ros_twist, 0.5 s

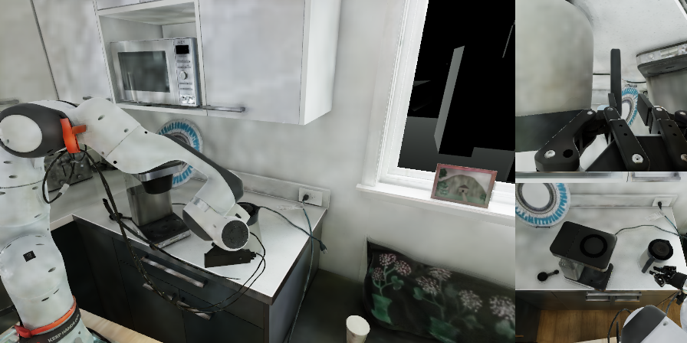R 425 -258 140, 64 58 -50, -62 78 11, 32. Camera -283 -719 693, 86 36 -37, 38 -93 -1

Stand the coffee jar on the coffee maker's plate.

twist: {linear: {x: 0.044, y: 0.024, z: -0.025}, angular: {x: 0.00, y: 0.00, z: 0.00}}
gripper: {position: 0.032}
